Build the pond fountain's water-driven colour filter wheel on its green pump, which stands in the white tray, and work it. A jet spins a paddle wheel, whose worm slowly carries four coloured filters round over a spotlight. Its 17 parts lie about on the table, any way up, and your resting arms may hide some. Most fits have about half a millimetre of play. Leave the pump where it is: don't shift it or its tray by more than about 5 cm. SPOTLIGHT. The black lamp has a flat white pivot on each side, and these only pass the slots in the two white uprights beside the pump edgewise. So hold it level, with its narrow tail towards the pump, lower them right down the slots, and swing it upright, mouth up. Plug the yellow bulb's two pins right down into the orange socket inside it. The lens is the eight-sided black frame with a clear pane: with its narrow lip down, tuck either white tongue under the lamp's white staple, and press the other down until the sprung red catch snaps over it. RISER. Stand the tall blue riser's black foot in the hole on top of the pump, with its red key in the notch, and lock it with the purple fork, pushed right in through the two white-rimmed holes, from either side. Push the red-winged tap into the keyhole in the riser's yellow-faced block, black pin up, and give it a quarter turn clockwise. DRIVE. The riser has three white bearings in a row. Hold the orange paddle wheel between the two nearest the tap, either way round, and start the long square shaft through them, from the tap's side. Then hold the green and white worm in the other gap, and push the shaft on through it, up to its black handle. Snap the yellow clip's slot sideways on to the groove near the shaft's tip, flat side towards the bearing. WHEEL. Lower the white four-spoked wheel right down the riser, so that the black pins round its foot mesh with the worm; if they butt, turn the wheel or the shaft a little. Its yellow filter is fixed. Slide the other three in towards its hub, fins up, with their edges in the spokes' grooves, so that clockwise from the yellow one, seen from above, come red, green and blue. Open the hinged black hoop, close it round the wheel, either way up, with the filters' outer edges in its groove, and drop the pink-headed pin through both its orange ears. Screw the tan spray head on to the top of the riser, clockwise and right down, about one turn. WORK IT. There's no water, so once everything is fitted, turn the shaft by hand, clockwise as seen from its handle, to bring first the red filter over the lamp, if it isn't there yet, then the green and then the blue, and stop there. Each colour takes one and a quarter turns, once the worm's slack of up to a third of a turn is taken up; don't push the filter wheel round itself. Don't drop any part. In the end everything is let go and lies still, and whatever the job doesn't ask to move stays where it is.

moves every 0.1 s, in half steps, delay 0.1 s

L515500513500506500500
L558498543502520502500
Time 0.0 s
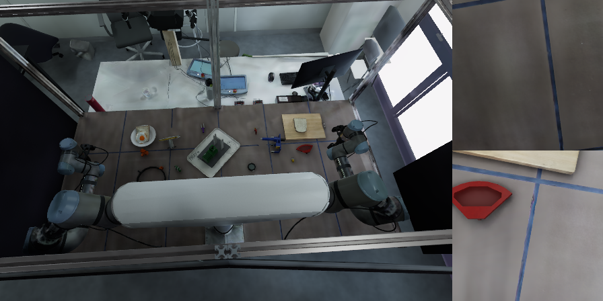C564 R698868426502600495597500523087 L283859384496599487600503492088

L629498588506542502500
L719498631510568503500
L698500614510560503500
L773504624512576499500
L715504587510558499500
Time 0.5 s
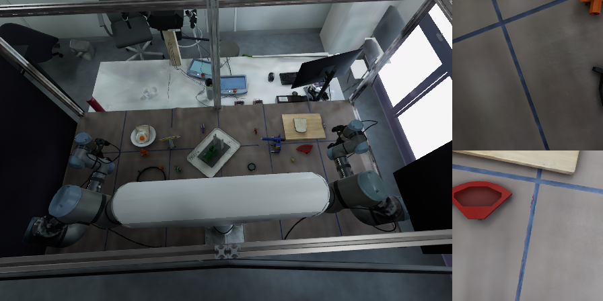C564 R698868426502600495597500523087 L310859400492599493593505465088

L798506586512574493500
L735504558510558493500
L820502547513574485500
L753502527511558487500
L826496505513570479500
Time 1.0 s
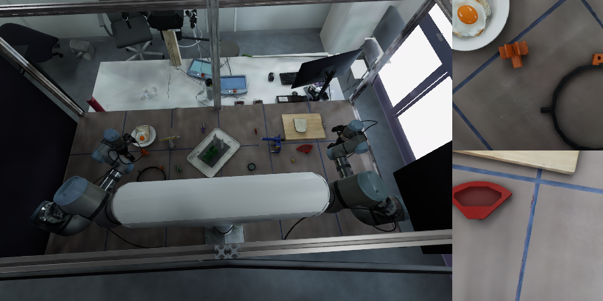C564 R698868426502600495597500523087 L350860410495600501576504435088

L753496495511554483500
L806488468512562475500
L734488470509548481500
L766480445510552475500
L697482455507538480500
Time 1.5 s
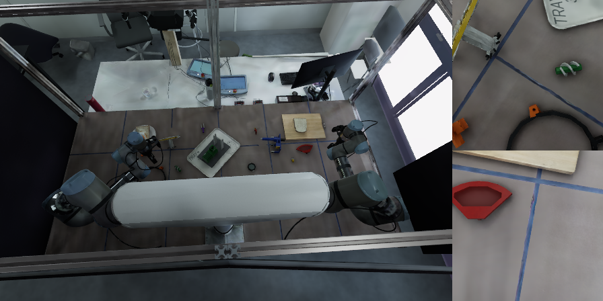C564 R698868426502600495597500523087 L387859407506600506557501418088

L702476442507540478500
L665478446505532480500
L623482459505524486500
L580488473503516490500
L545492485502508494500
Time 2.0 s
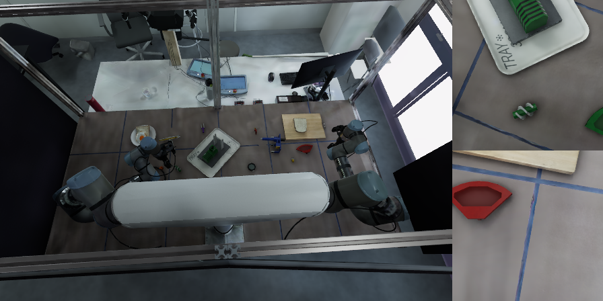C564 R698868426502600495597500523087 L412856400516598507542499409088

L523496491
L512496497
L506498498
L504498498
hold
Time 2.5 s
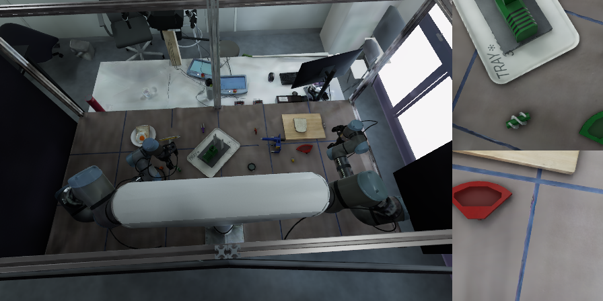C564 R698868426502600495597500523087 L415856399518598507540499409088

hold
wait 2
L504506502500502500500
L522518507500506496500
L547538515502512492500
L581562523503518488500
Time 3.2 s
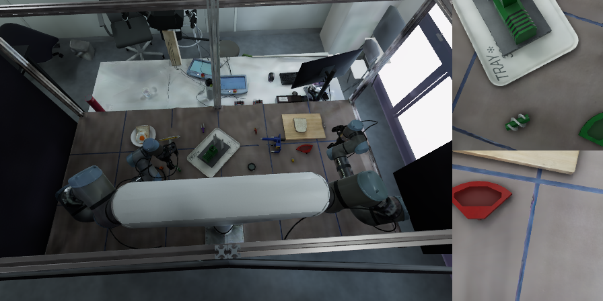C564 R698868426502600495597500523087 L416856399519598507539499408088

L617586525505526482500
L651608523507532476500
L682626513508536468500
L706638498508540464500
L726646479508542458500
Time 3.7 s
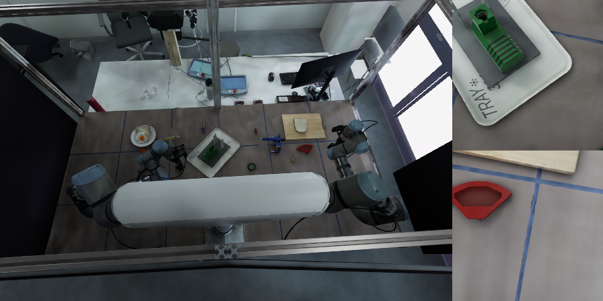C564 R698868426502600495597500523087 L441873402533594506522499403088

L676612476506534468500
L683612459504534464500
L690608439504534462500
L705612418505536456500
L712610398503536454500
